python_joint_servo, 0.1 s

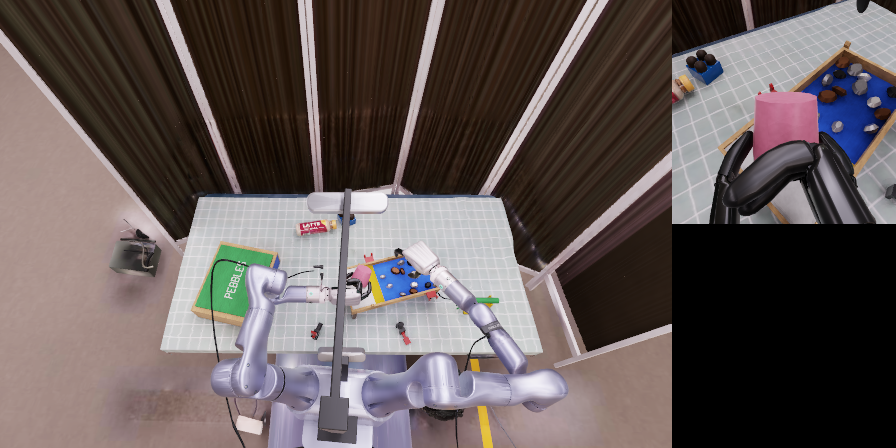R joints 0 -77 74 -111 -46 -10 -70, 395 -204 247, -8 54 -84, 76 58 30, 68, tips -35 84 123, -50 139 137, -43 80 79, -55 82 65, -70 76 55. L joints -91 -103 43 -71 78 99 78, 363 -56 192, 71 -38 -59, -48 -88 0, 60, tips 30 85 123, 51 130 140, 44 69 83, 55 73 67, 70 70 57. Camera -106 -2 1348, 51 3 -86, 4 -100 -1
right.servo_j([-0.001, -1.338, 1.295, -1.935, -0.801, -0.178, -1.218])
right.gripper.move(0.068)
right.move_thumb(-0.035, 0.084, 0.123)
right.move_index(-0.050, 0.139, 0.137)
right.move_middle(-0.043, 0.080, 0.079)
right.move_ring(-0.055, 0.082, 0.065)
right.move_little(-0.070, 0.076, 0.055)
left.servo_j([-1.591, -1.805, 0.749, -1.245, 1.356, 1.720, 1.363])
left.gripper.move(0.060)
left.move_thumb(0.030, 0.085, 0.123)
left.move_index(0.051, 0.130, 0.140)
left.move_middle(0.044, 0.069, 0.083)
left.move_ring(0.055, 0.073, 0.067)
left.move_little(0.070, 0.070, 0.057)

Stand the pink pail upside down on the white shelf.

right.servo_j([0.140, -1.350, 1.322, -1.799, -0.765, -0.366, -1.209])
right.gripper.move(0.075)
right.move_little(-0.070, 0.077, 0.055)
left.servo_j([-1.591, -1.802, 0.750, -1.246, 1.356, 1.720, 1.361])
left.gripper.move(0.025)
left.move_thumb(0.030, 0.084, 0.124)
